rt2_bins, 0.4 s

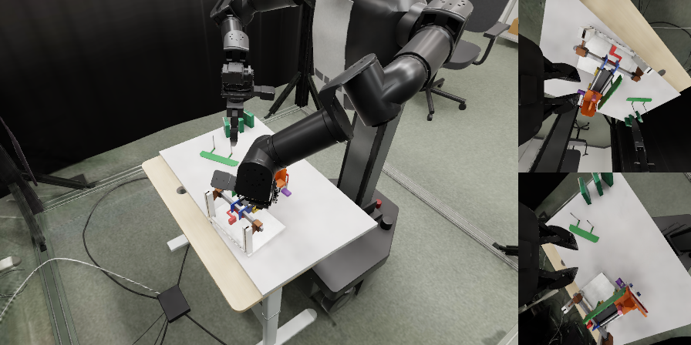R 335 -194 199, 11 2 -99, 52 85 7, 44. L 377 80 190, -45 -47 -76, -63 -44 65, 27. Camera 788 645 964, -40 -59 -70, -83 56 0

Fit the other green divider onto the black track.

0 122 105 94 128 136 96 106 128 128 128 128 128 128 180
